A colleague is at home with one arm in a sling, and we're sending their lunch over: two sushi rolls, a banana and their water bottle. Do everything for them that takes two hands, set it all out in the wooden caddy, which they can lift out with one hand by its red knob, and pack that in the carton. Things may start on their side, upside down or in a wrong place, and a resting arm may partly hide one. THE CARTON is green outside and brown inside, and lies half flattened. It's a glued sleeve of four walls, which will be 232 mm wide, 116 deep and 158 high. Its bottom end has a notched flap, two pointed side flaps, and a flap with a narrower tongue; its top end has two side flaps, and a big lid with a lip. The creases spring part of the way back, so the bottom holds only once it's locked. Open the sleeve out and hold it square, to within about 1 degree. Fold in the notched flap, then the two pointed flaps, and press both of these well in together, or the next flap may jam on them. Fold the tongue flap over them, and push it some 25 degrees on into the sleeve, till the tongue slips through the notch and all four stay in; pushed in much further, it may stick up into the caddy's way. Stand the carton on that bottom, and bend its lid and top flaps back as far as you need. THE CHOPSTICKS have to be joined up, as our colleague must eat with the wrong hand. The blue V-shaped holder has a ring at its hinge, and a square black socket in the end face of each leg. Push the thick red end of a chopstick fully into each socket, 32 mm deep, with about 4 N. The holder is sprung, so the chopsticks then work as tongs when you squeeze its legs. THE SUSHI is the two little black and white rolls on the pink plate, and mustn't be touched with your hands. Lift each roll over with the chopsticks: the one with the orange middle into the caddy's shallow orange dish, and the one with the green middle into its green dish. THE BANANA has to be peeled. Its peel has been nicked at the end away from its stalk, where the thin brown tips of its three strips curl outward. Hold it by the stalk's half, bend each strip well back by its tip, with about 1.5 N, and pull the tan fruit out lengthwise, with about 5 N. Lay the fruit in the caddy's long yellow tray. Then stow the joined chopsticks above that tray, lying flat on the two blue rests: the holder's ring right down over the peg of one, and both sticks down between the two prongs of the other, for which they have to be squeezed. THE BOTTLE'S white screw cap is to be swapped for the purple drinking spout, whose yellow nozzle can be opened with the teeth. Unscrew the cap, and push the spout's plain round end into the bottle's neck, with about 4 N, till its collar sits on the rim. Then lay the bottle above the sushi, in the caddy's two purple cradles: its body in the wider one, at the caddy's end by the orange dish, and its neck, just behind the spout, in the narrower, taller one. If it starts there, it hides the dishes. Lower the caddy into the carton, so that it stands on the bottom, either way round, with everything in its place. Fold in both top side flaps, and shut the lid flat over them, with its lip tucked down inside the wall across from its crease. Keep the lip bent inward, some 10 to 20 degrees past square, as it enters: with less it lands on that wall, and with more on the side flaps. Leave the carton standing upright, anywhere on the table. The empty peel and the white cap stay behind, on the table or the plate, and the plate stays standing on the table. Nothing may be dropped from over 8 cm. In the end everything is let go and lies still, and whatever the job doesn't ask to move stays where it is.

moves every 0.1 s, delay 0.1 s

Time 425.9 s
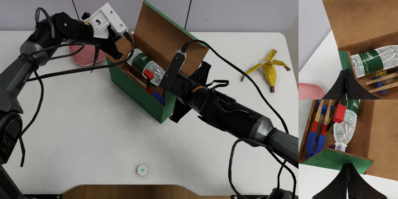C567 R522662332482575564551451571000 L482666369551575541560503420000

R488502509 L509524480492502502500
R489502508 L509526480492503502500
R489503508 L509527479492503502500
R489503508 L509528479491503502500
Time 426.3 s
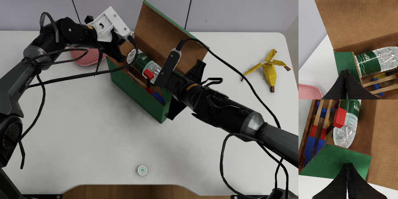C567 R520664334483575564551451571000 L484667368551575543561504421000

R489503508 L509528479491504502500
R489503508 L509529479491504501500
R490503507 L508529478491504501500
R492501506 L507527480491503501500
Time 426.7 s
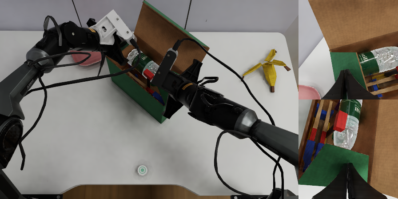C567 R518666336482575564551451571000 L485668367551575543561504421000

R493500504 L506525481490504502500
R495499503 L505525481490504502500
R495499503 L505524481490504502500
R496499503 L505524481490504502500
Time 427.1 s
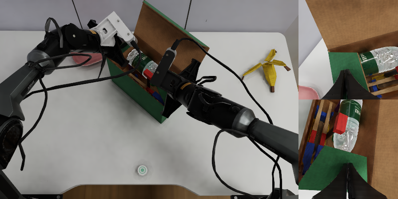C567 R518666336482574564551451571000 L485668366551574543561504421000

R496499503 L505524481490504502500
R496499502 L505524481490504502500
R496499502 L505524481490504502500
R496499502 L505522483491503502500
R496499502 L503519487492503501500
R496499502 L501515491494502501500
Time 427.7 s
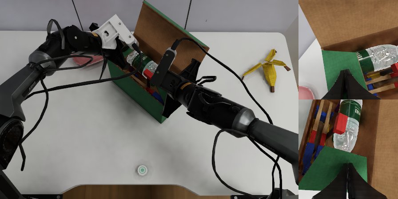C567 R518666336482574564551451571000 L486670364551576540560502420000

R496499502 L499512494496501501500
R497499502 L499510496497501501500
R498499501 L499509497497501501500
L499509497
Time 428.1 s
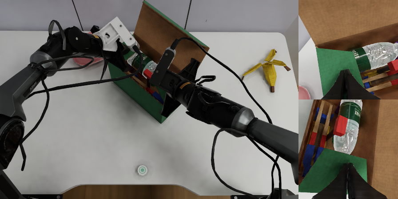C567 R517666337481574564551451571000 L487672363551577538559500419000

L499509497
L499508497
L499509497
L499509497
L499508497
L499508497
L499509497
L499509497
L499509497
L499508497
R504483497 L496490502
R508465493 L494472507
R510454499498501502540 L490467511499497502500
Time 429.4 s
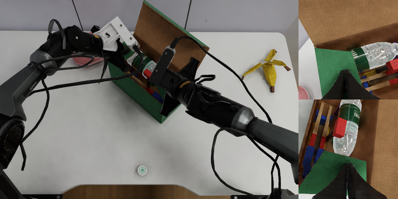C567 R517664337481574564551452571000 L487670362552578536558499419000

R511451505496503505540 L485468514501493502500
R511456509495504506540 L482475514502491503500
R513461515492506508540 L480484511505487503500
R514463519491507510539 L478491509507484504500
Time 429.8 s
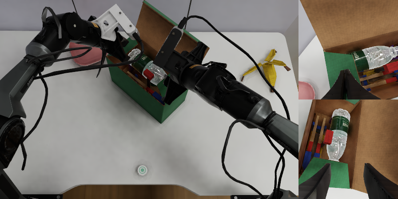C567 R519648340478575562557459571062 L484663364547580537563499422000

R512469519491507510523 L478495509508484503500
R509474520489507511507 L481495506512483502500
R509475523488508513500 L482493504515482500500
R507483516491506510500 L487490505514487499500
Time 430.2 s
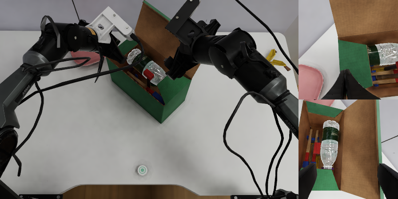C567 R522638349473578557569475568085 L478665364535579550576507435000

R505485516490506511500 L493484500517490496500
R503485519489507513500 L498480494520491493500
R501486522487509515500 L508478483521495487500
R501488522487509516500 L517476477521501484500
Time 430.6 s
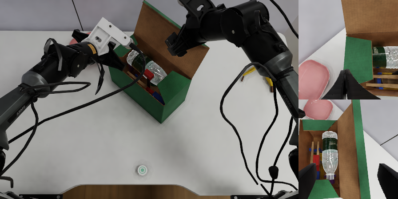C567 R523633357466579551577492563085 L477663360532568566583514445000

R501493513490507512500 L515478483516503487500
R501498511491506511500 L517480480513505487500
R500499512491506511500 L519481476510507486500
R500499513491506511500 L520483473509509487500
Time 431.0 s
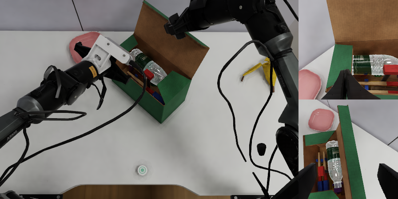C567 R523633364460579546582509556085 L483660352544555571582509443000

R502503514491507511500 L521485470507511486500
R503505514491507512500 L522487467505512486500
R503506515491507512500 L522488465504512486500
R505511520490508514500 L516488477503508490500
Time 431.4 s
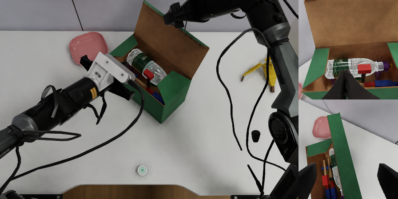C567 R523636370454578543585524546085 L489658340558546567575501434000

R507516524489509516500 L508488490503505494500
R510522526488509516500 L503489499503502496500
R512524528489509516500 L502490501503501497500
R510518523492507513500 L501491502503501498500
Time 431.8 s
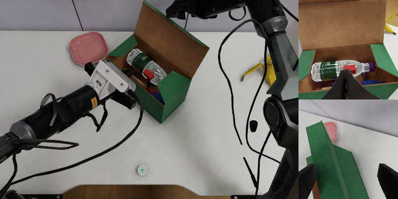C567 R526646378446576537584544532085 L491658337562544565573498432000

R510518520494506512500 L500491502503501498500
R510521520495506511500 L500491502503500498500
R511524521495506511500 L500491502503500498500
R508533514497504508500 L500491502503501498500
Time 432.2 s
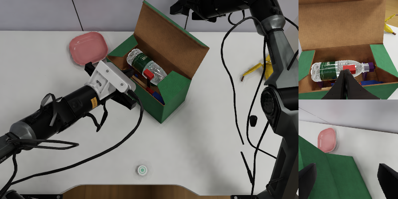C567 R530655385440572536580556521085 L491657337562544565573498432000

R505538506499502504500 L500491502503501498500
R502529501 L500491502503500498500
R495515493 L500491502503500498500
R488503486 L500491502503500498500
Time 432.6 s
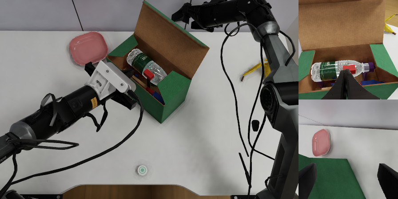C567 R531667386440571536579559517085 L491658337562544565573499432000

R481492479 L500491502503500497500
R475482474502498501500 L500491502503500497500
R473477471502498502500 L501491502503501497500
R473477471 L501491502502501497500
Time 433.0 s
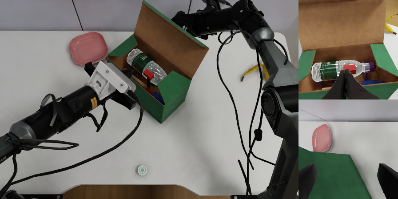C567 R524667379440571536579558518085 L491658337562543565573499432000

R473479470 L500491502502500497500
R473481470 L500491502503500498500
R473489469 L500491503503500498500
R475496471 L500491503503500498500
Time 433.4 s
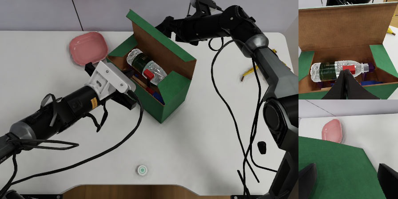C567 R515663370439570536579559518085 L491657337562543565573499431000

R483498478 L500491502503500498500
R488504484 L500491502502500498500
R491507487 L500491502502500498500
R492508487 L500491502502500498500
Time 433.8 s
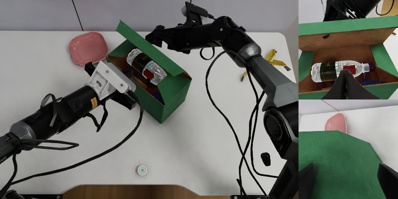C567 R511665365439570537579559517085 L491657337562543565573498432000

R492508487 L500492502503500498500
R492507487500497500500 L500492502503500498500
R492506488500497499500 L500492502503501498500
R493506488500497499500 L500491502502501498500
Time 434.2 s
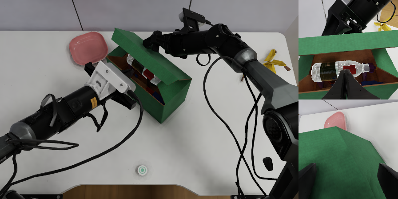C567 R509668364440570538579559517085 L491657337562543565573499432000

R494505489500497500500 L500491502502500498500
R496500490500497500500 L500491503503500498500
R497495492500497500500 L499491503503500498500
R498494492500497500500 L499491503503500498500
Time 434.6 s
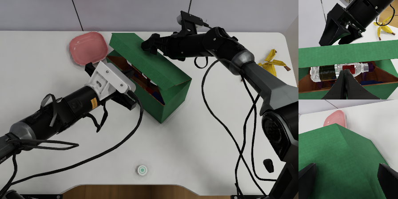C567 R509669363440570538579559516085 L491658337562543565573499431000

R498495492500497500500 L500491503503500498500
R498495492500497500500 L500491503503500498500
R498495492500497500500 L500491503503500498500
R498495493500497500500 L500491503502500498500
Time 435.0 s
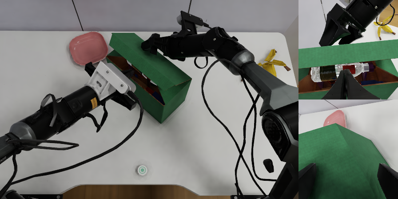C567 R509669363440570538579559516085 L491658337562543565572499431000

R497495492500497500500 L500491503502500497500
R497495492500497500500 L500491503502500497500
R498495492500497500500 L500491503503500498500
R498495493501497500500 L500491503503500498500
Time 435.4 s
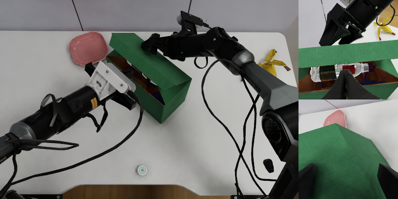C567 R509669363440570538579559516085 L491658337562543565573498431000

R498495492501497500500 L500491503503500498500
R498495492501496500500 L500491503503500498500
R498495493500497500500 L500491503502500498500
R498495493500497500500 L500491503502500498500
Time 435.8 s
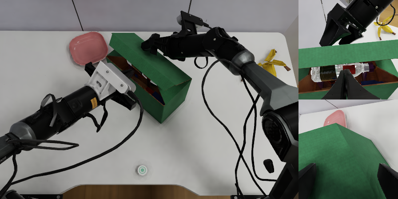C567 R509669363440570538579559517085 L491658337562543565573499431000

R497495493500497500500 L500491503502500498500
R498495493500497500500 L500491503503500498500
R498495493500497500500 L500491503503500498500
R498495493500497500500 L500491503503500498500
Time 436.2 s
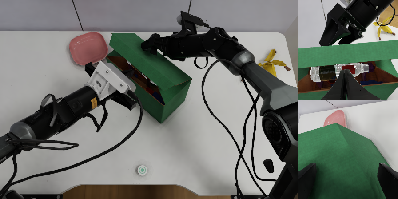C567 R509669363440570538579559516085 L491658337562543565573498431000

R498495493500497500500 L500491503503500498500
R498495493500497500500 L500491503503500498500
R498496494 L500491503503500498500
R499497496 L500491503502500498500
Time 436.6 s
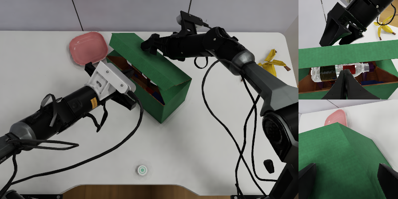C567 R508668362439570537578559517085 L491657337562543565573499431000

R500499498 L500491503502500498500
L500491503502500498500
L500491503503500498500
L500491503503500498500
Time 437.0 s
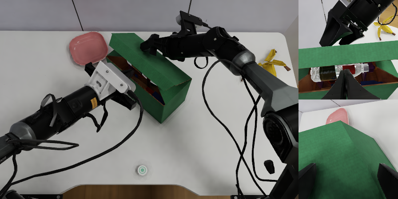C567 R508668362439570537578560518085 L491658337562543565573498431000

L500491503503500498500
L499488504504500497500
L499485504504500496500
L499485504504500496500
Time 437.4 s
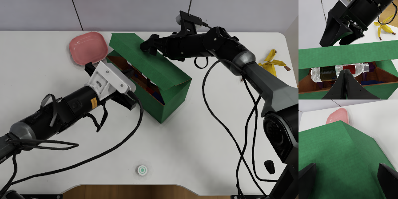C567 R508668362439570537578559518085 L491657337563543565572499431000

L499486504504500496500
L500491503503500498500
L500495502502500499500
L499495502
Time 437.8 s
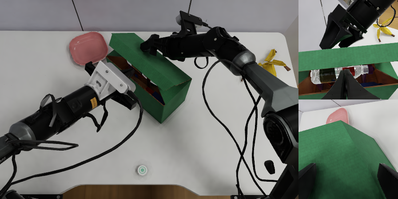C567 R508668362439570537578559518085 L491656337563542565572499431000

L499495503
L499495503
L499495503
L499495503
